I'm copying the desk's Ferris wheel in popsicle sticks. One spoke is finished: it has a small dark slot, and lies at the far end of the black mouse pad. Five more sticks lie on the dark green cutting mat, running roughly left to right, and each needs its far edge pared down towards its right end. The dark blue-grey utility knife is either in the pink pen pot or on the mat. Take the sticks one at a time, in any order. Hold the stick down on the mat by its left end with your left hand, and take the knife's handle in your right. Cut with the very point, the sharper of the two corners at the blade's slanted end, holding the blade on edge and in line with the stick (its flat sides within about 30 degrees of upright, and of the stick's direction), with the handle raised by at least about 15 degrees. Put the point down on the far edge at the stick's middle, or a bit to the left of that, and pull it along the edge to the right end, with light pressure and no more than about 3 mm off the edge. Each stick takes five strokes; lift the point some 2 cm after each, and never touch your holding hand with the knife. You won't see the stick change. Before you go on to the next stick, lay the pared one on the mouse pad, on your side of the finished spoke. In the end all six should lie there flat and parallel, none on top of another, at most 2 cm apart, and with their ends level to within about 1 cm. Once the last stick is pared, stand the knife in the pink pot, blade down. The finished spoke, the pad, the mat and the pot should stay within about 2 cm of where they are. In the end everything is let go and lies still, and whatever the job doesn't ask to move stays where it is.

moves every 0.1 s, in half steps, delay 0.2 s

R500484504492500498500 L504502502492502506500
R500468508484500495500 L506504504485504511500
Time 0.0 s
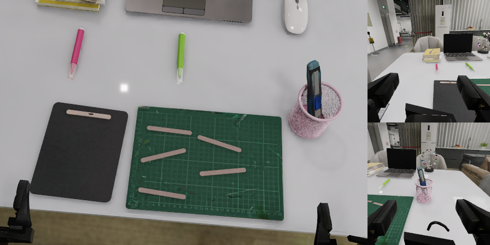C565 R577670293502512599600497498090 L433667301505503600600508495090

R498426530463496490494 L518510509469512526488
R495386550449494485494 L529504515458520538488
R494376586439488481491 L541502516452530546483
R494388610433482479494 L547502518448536549489
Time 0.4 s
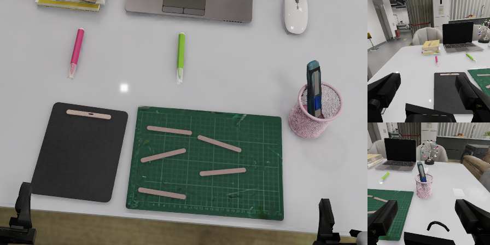C565 R577666295502528596600495499086 L435671301507517598598516490082

R493424635431476481491 L553506517448544547484
R491452647431474487493 L557508519450548545489
R492492651437472491490 L561512519452554542484
R493518647442472495493 L569514519454560536489
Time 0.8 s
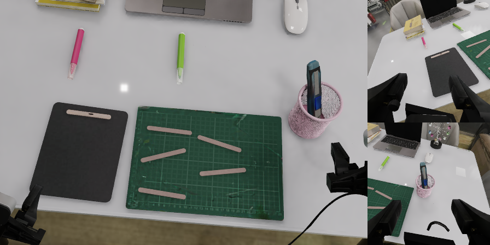C565 R576650315498563578598487513074 L442673304517549585586534463061

R493546633448472497491 L577518518455564530484
R492560621452472500493 L583522518455564526488
R491564593462476502492 L591530513455566522482
R490558571470478504495 L597536511455568520487
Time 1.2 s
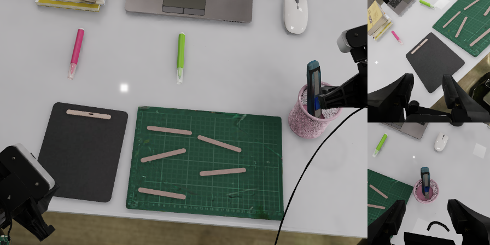C565 R575659343491587549595492532062 L452677308527575561559537428040

R490530539482484503500 L604548505455572516482
R491502516490488505500 L610556498455574512487
R490470495498492504500 L610562488458568508488
R491452484502494504500 L605560481460562504493
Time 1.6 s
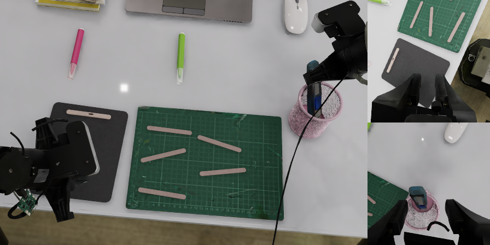C565 R575677358487595530591499541056 L466687313532591528522521405017

R491442480504494504500 L581542474468546500491
R491442478504496504500 L560522469474534497495
R493442478 L536496468482520495500
R493442476 L522480467486512495500
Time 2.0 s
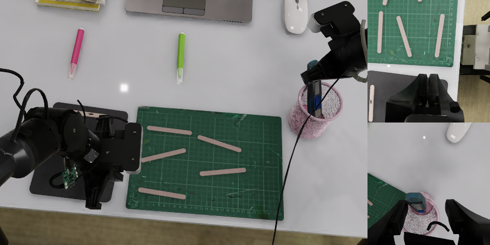C565 R575679360486595529590500543056 L481700316531595502492505400000

R493448480 L514472467490506493500
R495460486 L514470467490504493500
R498480492 L512470467490504493500
R500494496 L512470467490504495500
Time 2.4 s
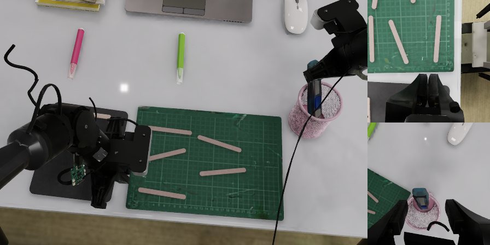C565 R574674358485594529590501544056 L483703316530595498487503401000

L511472471492504494500
L507478478492504496500
L503488486494502498500
L500494492
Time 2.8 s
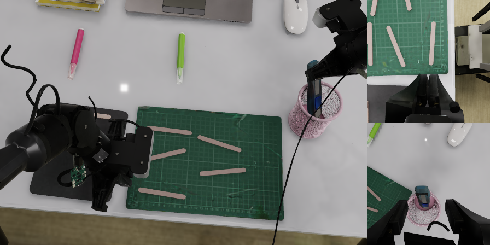C565 R574672357485594530590501544056 L484700313532595496485500401000

L500498496
hold
hold
hold
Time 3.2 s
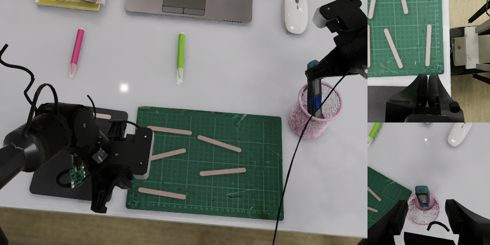C565 R574672357485594530590501544056 L484699312533594494485499401000

R498510500 L510504499
R496518502 L520506499502500498500
R488542505500504500500 L544516500504500498500
R482562507500506500500 L566524503508498496500
R481572511500506500500 L556534505506496496500
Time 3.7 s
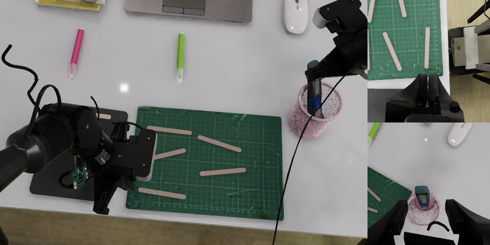C565 R574673357485594530590501544056 L486699311533594493483498401000

R483572513 L538536508506494498500
R487564515 L517530511504494498500
R491556514 L507524510
R493542510 L500518506
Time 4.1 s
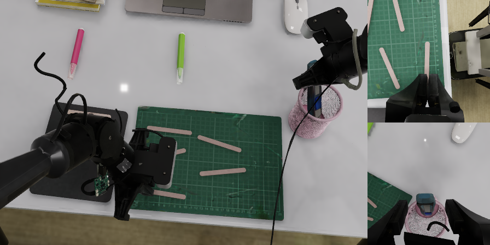C565 R571682358485594531591501542056 L495703310535594495483501402000

R494532506 L498514504
R496522502 L496512504
R496516502 L496512504
R496514500 L496510502
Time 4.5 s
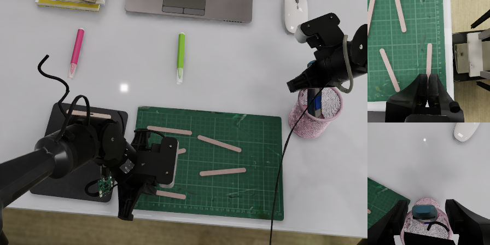C565 R571687360485594531591501542056 L495704311535593496484501401000

R496514500 L498504502
R496512500
R496512500
R496512498
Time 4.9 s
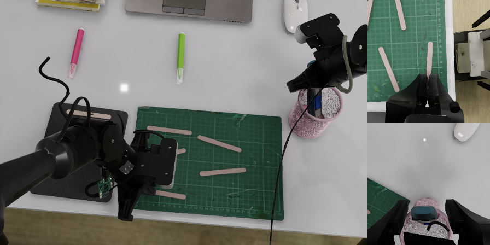C565 R571688360485594531591501541056 L495705311535594496485502401000

R498508498
R500504500
hold
hold
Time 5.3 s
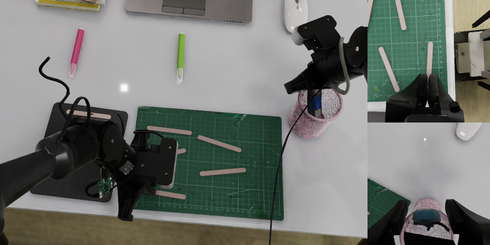C565 R570689360485594530591501542056 L495705311535594496485502401000

hold
hold
R500500500500500498460
R500500500500500498460
R500498500500500500460
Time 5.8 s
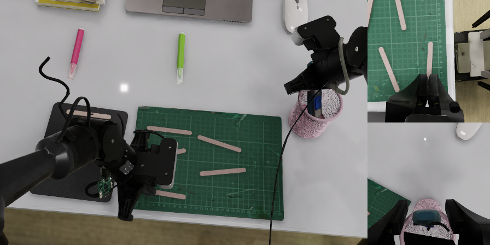C565 R570689360485594530591501542049 L495705311535594496485502401000

R500500500500500500472
R500500500500500500472
R500500500500500500472
hold
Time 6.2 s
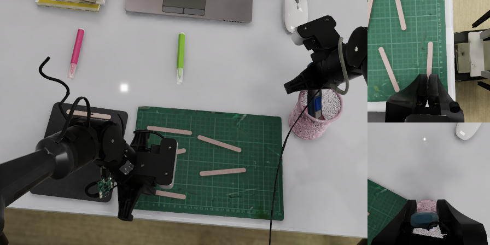C565 R570689360486594530591501541029 L495705311535594496485502401000

hold
R498490500
R496480502504500498490
R488456503510500495490
R484432505514500493490
R474400503522500491490
R468376504527500489490
R468358496533500486490
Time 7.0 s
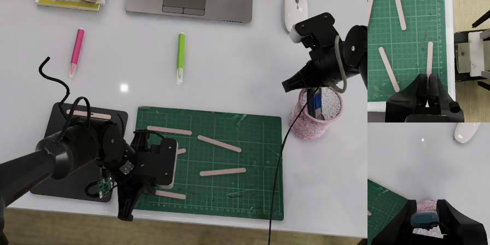C565 R568685360488594533591497541029 L495705311535594496485502401000

R469350490535500484490
R484356469546516500490
R498366452553532515490
R503392436560540535490
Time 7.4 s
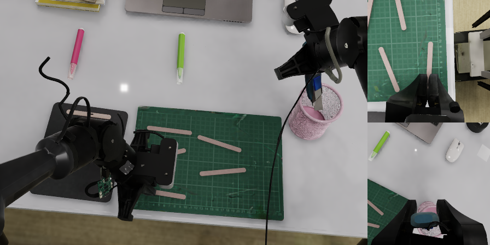C565 R562665358494588547590485540029 L495705311535594496485502401000

R499414432562542545490
R492438426561536553490
R488450425559530559490
R482468425555524565490
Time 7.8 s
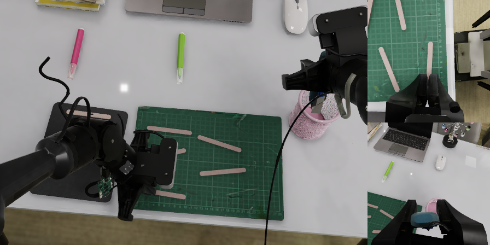C565 R562650344494571570599494514029 L495705311535594496485502401000

R480480427554518571490
R473500433546510576490
R469514438542504578490
R457532450528498581490
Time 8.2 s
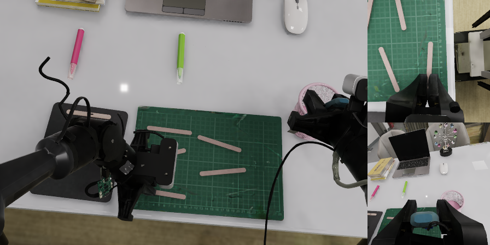C565 R561649327486547587596528500029 L495705311535594496485502401000

R452544460518494585490
R437558477498488584490
R417570486484480579490
R402578499473472557490
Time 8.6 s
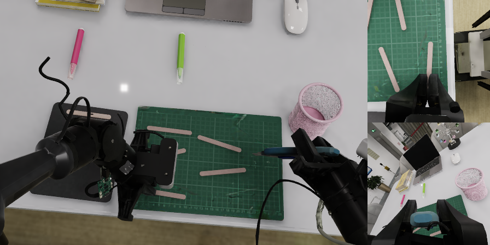C565 R556660316474530592574567499029 L495705311535594496485502401000

R396584505466470540490
R409572513471472522490
R421558514478476509490
R441534515490482503490
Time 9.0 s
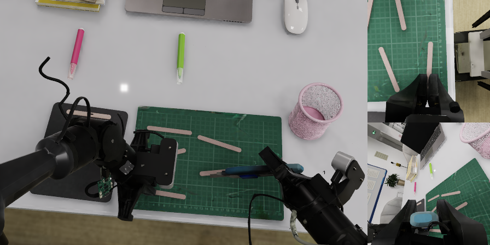C565 R544675314456537582552585490029 L495705311535594496485502401000

R457516518496488502490
R471498520504492504490
R479490519506494506490
R481484517508494506490
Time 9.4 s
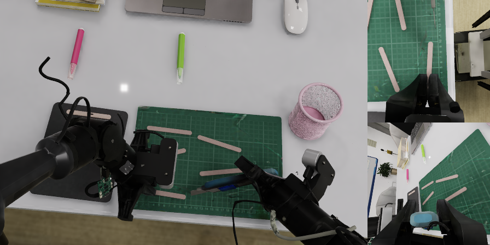C565 R537684314450547573554583484029 L495705311535594496485502401000

R481482517508496506490
R483482515508496506490
R483484515508494506490
R487486513508496506490
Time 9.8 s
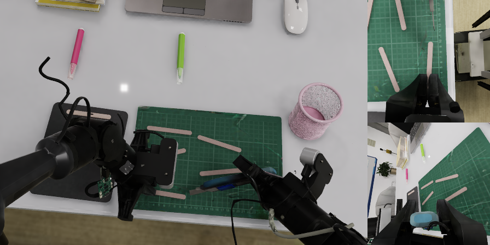C565 R536685314450547573554583483029 L495705311535594496485502401000

R488488507506496506490
R494492504
R498496502
hold
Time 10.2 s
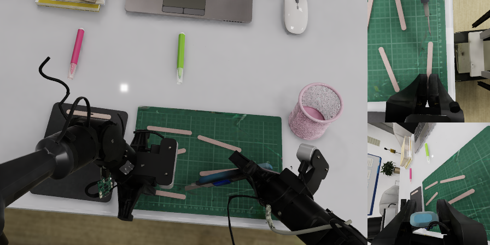C565 R534683316448543573552585487029 L495705311535594496485502401000

hold
hold
R496502502 L498506498498500502500
R492502502498498500490 L498512498
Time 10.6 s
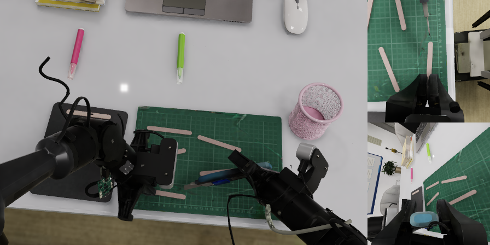C565 R534683316447543573552585488029 L495705311535594496485502401000

R480508509498496498490 L498516496496500504500
R471512514496494496490 L498516496
R461522516494490496490 L498516496496500504500
R457526520492490496490 L498514496
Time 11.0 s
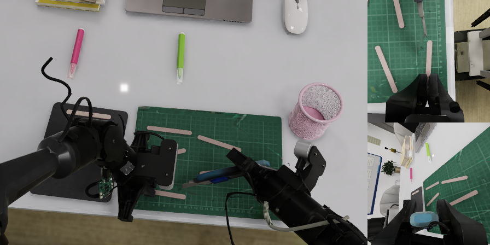C565 R533684317447544572552584487029 L495707311534594495485500401000

R459528520492490496490 L498514496496500502500
R459526516494492496490 L498512496496500502500
R465522512494492496490 L496518492494500504500
R470518510496492496490 L493524490492500504500
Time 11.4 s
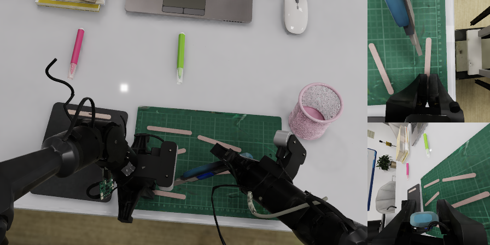C565 R526689321444549567554583485029 L494709310532594493485498401000

R480512507 L491530488490500507500
R484510503 L489536485488500509500
R490504501500498498490 L489534485490500507500
R494498500 L489532485490500507500
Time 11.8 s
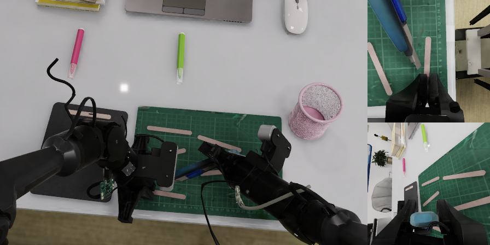C565 R522693323443552564556581484029 L494710310532594492485497401000

R496492500 L489534485490500507500
R498494498 L489534485490500507500
R498492498 L489532485490500507500
R500492498 L489534485490500508500
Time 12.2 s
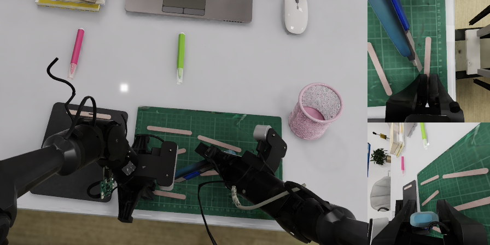C565 R521694323443552563557581484029 L494710310532594492485496401000

R500494498 L489534485492500508500
R500494498 L489532485492500506500
R500494498 L489534485492500506500
R502496498 L489534485492500508500
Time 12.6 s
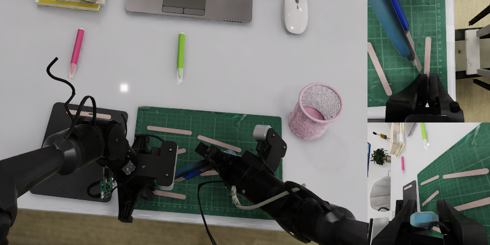C565 R521694323443552563557581485029 L494710310532594491485496401000

L489534485492500508500
L489532485492500506500
L489534485492500506500
L489534485492500508500
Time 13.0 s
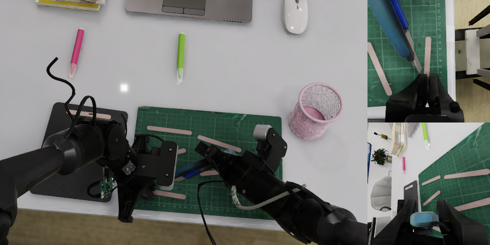C565 R521693323443552564557581485029 L494710310532594491485496401000

R500510500496500500490 L489534485492500508500
R498516502494500498490 L489534485492500506500
R498516498 L489534485492500506500
R498516496 L489534485492500508500
R506512492 L489534485492500508500
R513512489496500498490 L489532485492500506500
R533514484496506498490 L489532485492500506500
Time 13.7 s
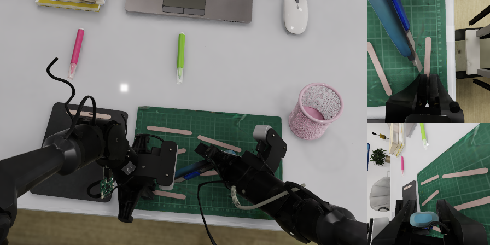C565 R521694323443553563557581484029 L494710310532594491485496401000

R551512479496510498490 L489534485492500508500
R561510477496514498490 L489534485492500508500
R563510477496514496490 L489534485492500506500
R561512479496514496490 L489532485492500506500
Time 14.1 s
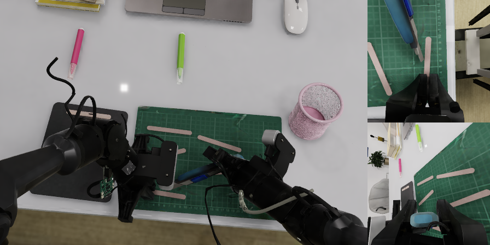C565 R526694321446554564557580481029 L494710310532594491485496401000

R563512481496516496490 L489532485492500508500
R547492484502512500490 L489534485492500508500
R531472484508508504490 L489534485492500506500
R494458494514496505490 L489534485492500506500
